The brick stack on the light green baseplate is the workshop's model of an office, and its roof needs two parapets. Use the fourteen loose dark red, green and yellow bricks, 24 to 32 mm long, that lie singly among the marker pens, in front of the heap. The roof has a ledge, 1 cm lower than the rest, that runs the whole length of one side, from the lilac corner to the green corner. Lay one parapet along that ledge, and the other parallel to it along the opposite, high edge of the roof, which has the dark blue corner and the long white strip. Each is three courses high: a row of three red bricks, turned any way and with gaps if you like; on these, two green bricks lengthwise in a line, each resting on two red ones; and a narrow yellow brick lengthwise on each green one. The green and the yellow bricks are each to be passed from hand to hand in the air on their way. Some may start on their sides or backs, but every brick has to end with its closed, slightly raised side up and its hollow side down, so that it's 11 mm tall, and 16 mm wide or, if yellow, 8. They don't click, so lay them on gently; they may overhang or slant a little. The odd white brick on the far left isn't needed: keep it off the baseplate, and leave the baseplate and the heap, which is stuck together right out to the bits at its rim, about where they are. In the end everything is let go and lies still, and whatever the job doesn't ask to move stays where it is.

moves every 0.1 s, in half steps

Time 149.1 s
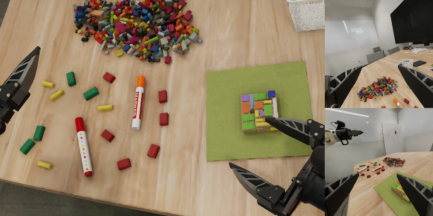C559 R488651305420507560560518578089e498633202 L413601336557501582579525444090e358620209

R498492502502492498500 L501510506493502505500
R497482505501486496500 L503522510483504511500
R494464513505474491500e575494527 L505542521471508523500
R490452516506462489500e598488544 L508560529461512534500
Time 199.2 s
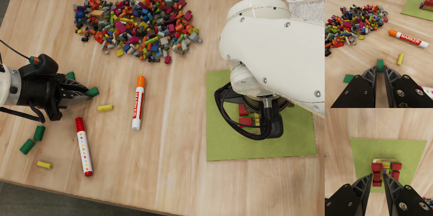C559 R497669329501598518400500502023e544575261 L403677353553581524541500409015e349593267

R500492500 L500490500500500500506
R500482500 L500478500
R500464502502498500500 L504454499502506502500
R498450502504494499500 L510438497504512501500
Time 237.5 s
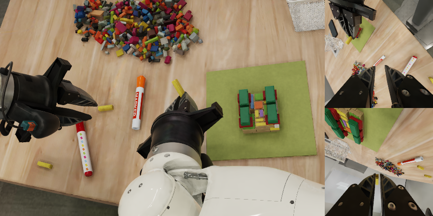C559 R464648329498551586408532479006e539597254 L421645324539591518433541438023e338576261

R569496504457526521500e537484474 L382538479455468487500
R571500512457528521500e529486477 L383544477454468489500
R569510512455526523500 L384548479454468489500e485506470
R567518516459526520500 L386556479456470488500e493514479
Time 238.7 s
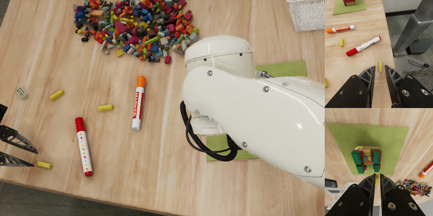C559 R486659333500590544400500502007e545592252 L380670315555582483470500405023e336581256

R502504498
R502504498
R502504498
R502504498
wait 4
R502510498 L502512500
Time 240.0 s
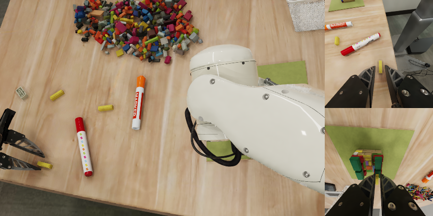C559 R486664332501590543400501501007e544593252 L380676315555581482469500405023e338583257

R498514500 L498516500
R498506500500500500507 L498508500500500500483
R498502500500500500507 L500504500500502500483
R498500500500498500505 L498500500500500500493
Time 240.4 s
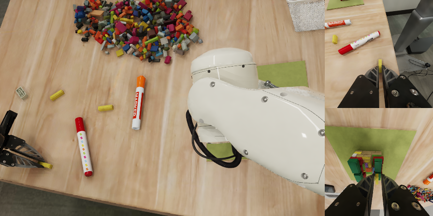C559 R486666332501590543400501501012e544594252 L380677315555581482468500405007e338584258

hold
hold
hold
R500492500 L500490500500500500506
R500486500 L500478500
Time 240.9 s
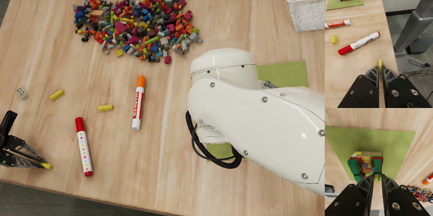C559 R486665331501590543400501500012e544594252 L380676314555581481468500405007e338584257

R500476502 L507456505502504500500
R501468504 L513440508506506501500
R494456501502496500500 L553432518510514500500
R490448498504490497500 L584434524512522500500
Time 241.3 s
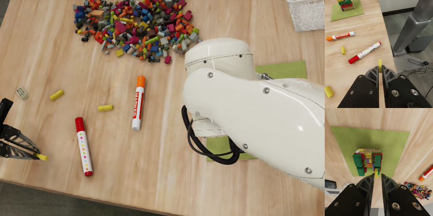C559 R485659331501590543400501498012e545592252 L387665316553583481462503408007e337581257

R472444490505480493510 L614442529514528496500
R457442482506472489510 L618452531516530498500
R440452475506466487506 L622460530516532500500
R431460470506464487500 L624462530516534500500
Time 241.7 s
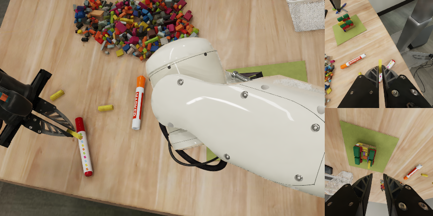C559 R477649327499589546403510478022e544589255 L411656322549584478443512419007e345583267

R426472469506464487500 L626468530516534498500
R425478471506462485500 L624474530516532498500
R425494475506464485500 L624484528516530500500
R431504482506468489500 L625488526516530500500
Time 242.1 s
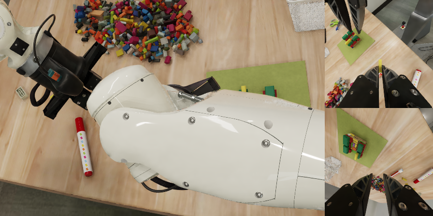C559 R462646321496587549413521455022e539588260 L436652328544587477426521436007e359585279

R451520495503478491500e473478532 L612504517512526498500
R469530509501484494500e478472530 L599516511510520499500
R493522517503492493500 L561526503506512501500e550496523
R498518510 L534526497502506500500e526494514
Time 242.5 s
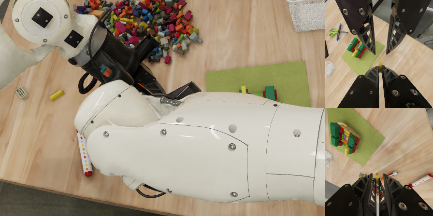C559 R457651322495586550419526447022e535585265 L454656329542588477419525447007e372586286

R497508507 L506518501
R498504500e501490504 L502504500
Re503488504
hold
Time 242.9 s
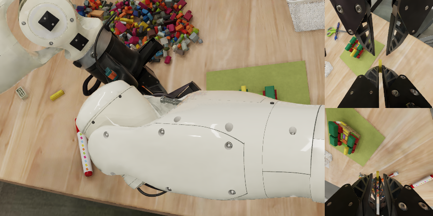C559 R457652323495586550419526447022e534585265 L454657329542588477419525447007e373586286

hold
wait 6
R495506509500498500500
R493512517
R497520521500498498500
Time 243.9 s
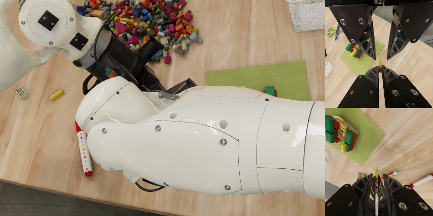C559 R455653325494586550420525446022e533584266 L454657329542588477419525447007e373586287

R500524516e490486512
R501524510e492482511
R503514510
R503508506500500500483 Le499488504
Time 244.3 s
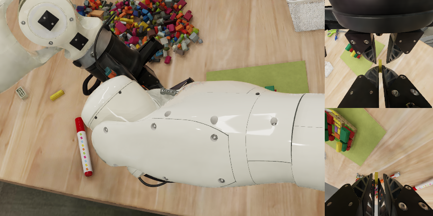C559 R455657327494587550420525446018e531583268 L454657329542588477419525447007e373586287

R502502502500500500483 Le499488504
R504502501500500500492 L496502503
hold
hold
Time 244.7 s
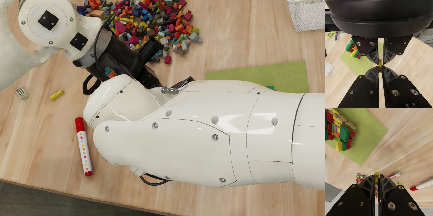C559 R455657328493586550420525446006e531583268 L454657329542588477419525447007e373585287

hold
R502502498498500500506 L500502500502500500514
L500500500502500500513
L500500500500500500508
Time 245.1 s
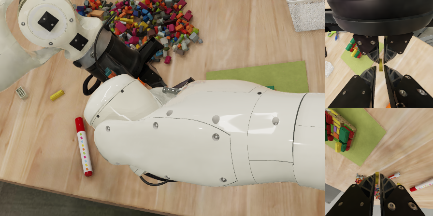C559 R455657327493587549420525445006e531583268 L454657329542588478419526447018e373584287

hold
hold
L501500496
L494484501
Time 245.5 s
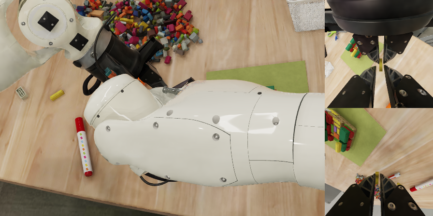C559 R455657327493587549420525445006e531582268 L454657329542588477419525448019e373584287

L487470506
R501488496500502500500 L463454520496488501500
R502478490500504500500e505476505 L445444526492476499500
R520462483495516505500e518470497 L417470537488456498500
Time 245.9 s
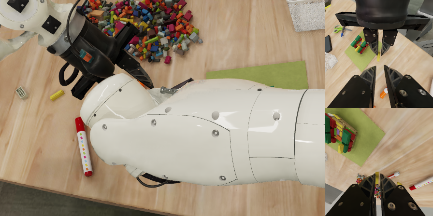C559 R456655325495588548418523448006e533580268 L446648333545586478426523437019e367581285

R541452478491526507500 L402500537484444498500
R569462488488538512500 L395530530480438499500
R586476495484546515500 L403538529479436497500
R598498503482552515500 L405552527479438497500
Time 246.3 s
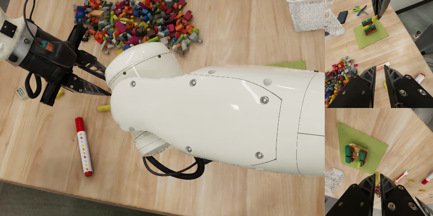C559 R471649322499592539405511472006e541577263 L426653339554583488462512408019e356582278

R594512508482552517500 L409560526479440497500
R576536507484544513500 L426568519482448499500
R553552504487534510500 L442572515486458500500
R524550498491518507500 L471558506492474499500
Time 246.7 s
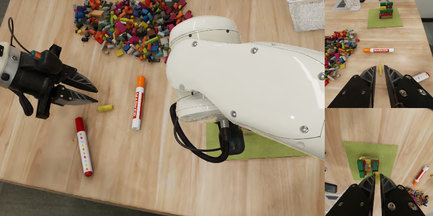C559 R485656324501596529400501499006e546578258 L413666343558582498495502400019e352586273

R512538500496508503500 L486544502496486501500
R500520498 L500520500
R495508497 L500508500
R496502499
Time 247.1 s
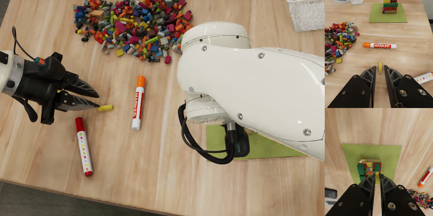C559 R486659324501596528400500502007e545580258 L412670343558582499498500400019e353588273

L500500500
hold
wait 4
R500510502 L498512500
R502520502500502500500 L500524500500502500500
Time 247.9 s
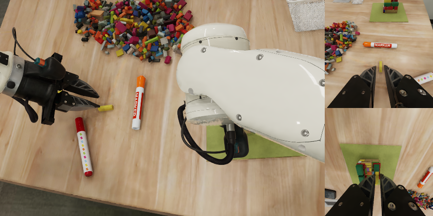C559 R485661324501596528400500502007e545581258 L412671343558581500499501400019e353589273

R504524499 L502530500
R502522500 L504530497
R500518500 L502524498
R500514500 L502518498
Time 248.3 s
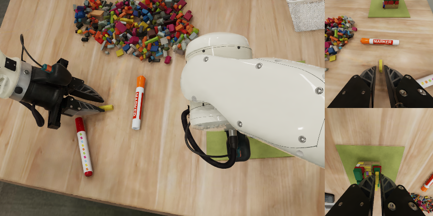C559 R486665324501596528400500502007e544582258 L412676343558581499498500400019e355591274

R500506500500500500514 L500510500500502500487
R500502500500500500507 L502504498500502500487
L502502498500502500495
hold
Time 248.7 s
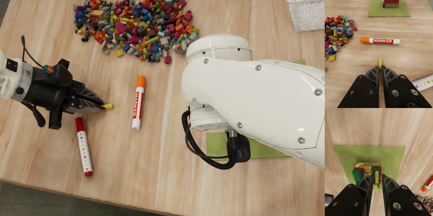C559 R486665324501596528400500502014e544583258 L412677343558581499498501400007e356591274

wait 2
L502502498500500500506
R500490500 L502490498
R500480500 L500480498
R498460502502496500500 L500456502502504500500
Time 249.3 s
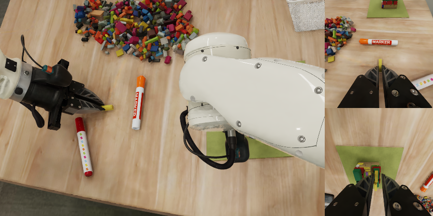C559 R485663324501596528400500502014e545581258 L413675342558581498497500400007e355590274

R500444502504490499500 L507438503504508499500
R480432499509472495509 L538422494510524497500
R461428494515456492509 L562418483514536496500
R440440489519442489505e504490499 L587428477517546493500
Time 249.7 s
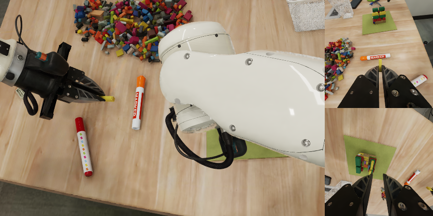C559 R479651323498594535403506477021e546577258 L421661340559581492477507403007e354586275

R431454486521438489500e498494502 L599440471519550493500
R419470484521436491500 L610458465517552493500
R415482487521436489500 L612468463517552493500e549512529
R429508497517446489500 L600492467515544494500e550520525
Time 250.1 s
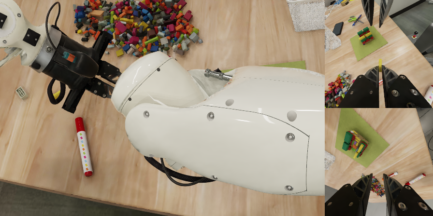C559 R463646320486588545424519438022e544576260 L443653332557580481444520419007e361586280

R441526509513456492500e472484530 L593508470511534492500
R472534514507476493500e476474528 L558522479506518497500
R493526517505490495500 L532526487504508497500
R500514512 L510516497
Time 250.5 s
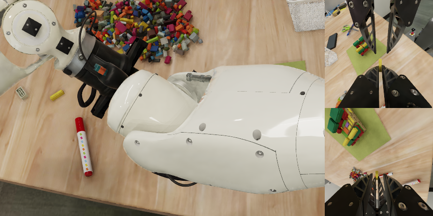C559 R457652323481586547435525428022e540574264 L453657329556580477435525428007e368589283

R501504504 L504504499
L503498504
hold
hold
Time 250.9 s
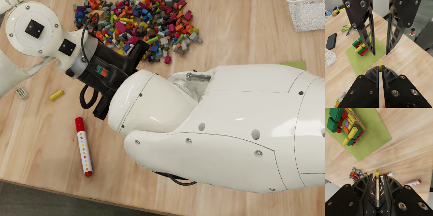C559 R457652323481586547435525428022e540575264 L454658328556579477435525428007e368589283

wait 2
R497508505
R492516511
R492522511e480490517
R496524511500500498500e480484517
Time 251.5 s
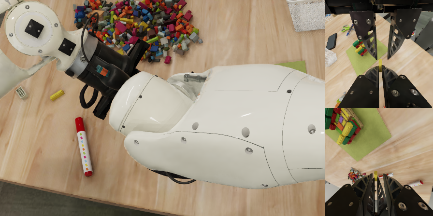C559 R456655325481586547435525428022e538574266 L454658329556579477435525428007e368589283

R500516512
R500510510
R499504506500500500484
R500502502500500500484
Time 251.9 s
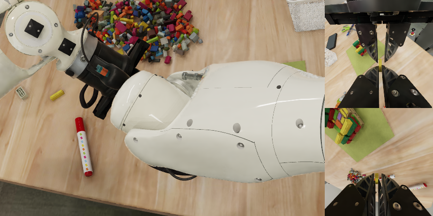C559 R456657326482586547436526428010e536574267 L454657329556579477435525428007e368589283

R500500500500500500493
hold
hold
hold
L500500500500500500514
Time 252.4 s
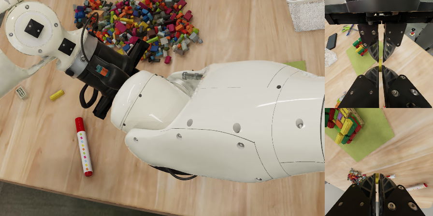C559 R456657326482586547436526428006e536574267 L454657329556579477435525428009e368589283

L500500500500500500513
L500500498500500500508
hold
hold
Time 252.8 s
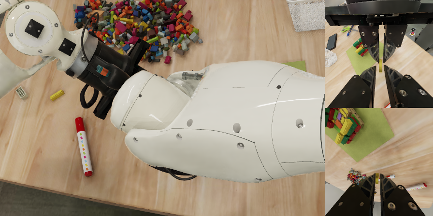C559 R456657326482586547436526428006e536573267 L454657329556579477435526428019e368589283

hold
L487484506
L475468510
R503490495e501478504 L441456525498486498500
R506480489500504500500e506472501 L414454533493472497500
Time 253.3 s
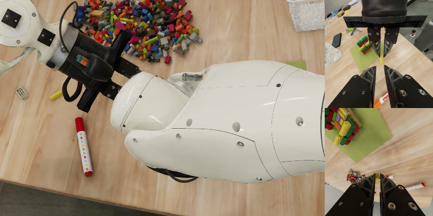C559 R456656325482587546435525428007e537572267 L446651332559578480440525424019e362587281

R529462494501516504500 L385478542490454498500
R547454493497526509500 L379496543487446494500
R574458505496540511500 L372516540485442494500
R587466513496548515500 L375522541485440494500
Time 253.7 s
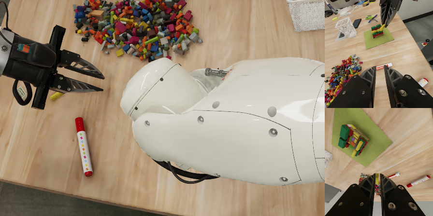C559 R467649324487587547419518444007e544569262 L422650341567574498476519405019e349584271

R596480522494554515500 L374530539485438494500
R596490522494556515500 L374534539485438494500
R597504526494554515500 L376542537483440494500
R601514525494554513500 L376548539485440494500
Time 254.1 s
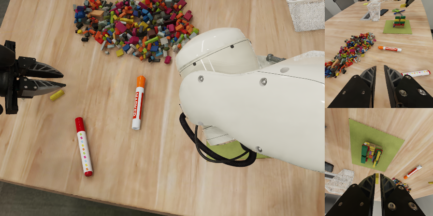C559 R487648328496589546402506480007e551570255 L397656350567571520521508402019e342585263

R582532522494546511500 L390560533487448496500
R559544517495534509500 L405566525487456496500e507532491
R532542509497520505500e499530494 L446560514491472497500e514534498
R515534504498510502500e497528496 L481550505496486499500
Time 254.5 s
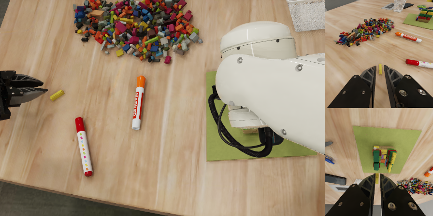C559 R497656331501590544400501501007e552573252 L381668355562572533546501411019e342589261

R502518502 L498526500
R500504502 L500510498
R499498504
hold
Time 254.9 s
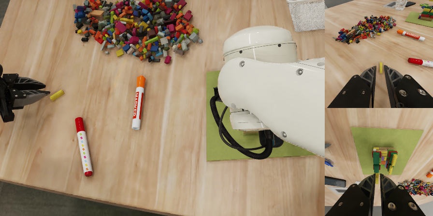C559 R497657331501590544400500502007e552575252 L381670355561572533547501412019e343590261

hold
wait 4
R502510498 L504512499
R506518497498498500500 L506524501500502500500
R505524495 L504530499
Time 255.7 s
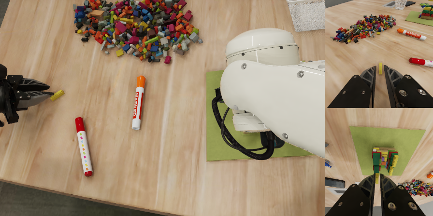C559 R497659332500590544400500501007e552576252 L382673355562571533546501411019e345592262

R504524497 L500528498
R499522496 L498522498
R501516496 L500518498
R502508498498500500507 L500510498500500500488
